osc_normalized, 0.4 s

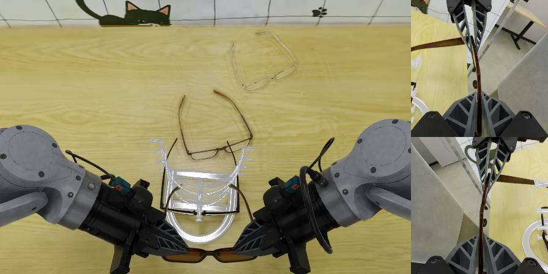R 145 -59 218, -34 74 -58, 90 8 -42, 4. L 143 26 213, -32 -79 -53, -90 8 43, 4. Camera 99 -10 849, 32 0 -95, 0 -100 0

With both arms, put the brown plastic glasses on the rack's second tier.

[0.062, 0.005, -0.104, 0.000, -0.162, 0.007, 1.00, 0.059, 0.005, -0.102, -0.001, -0.165, 0.001, 1.00]
